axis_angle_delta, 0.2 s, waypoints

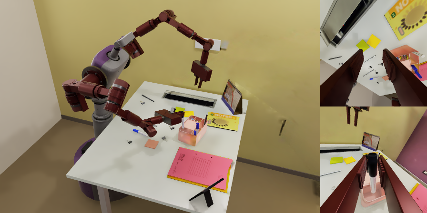R 535 -38 215, 52 83 -20, 85 -48 19, 18. L 559 284 257, -12 -4 -99, 79 -60 -8, 33. Camera 918 -1470 1279, -29 77 -56, 94 35 0

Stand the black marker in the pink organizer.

right position: -0.1 0.0 -1.4; rotation: 0.02 -0.40 0.92 0.2; gripper: 1.0
left position: 0.0 0.0 0.0; gripper: 3.3
